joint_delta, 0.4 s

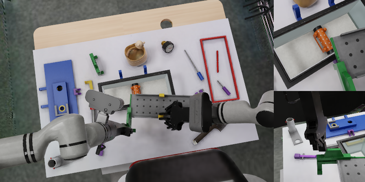R joints 17 77 -150 -105 80 23 -47, 206 -61 158, 13 69 -71, 97 -23 -5, 10. L joints -41 -89 154 115 -44 -62 -63, 199 72 140, 8 -29 -95, -49 -85 22, 0. Camera 155 35 984, 18 -3 -98, -17 -98 0

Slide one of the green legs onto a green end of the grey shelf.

R279604601391114596766490 L500500500501501498499500
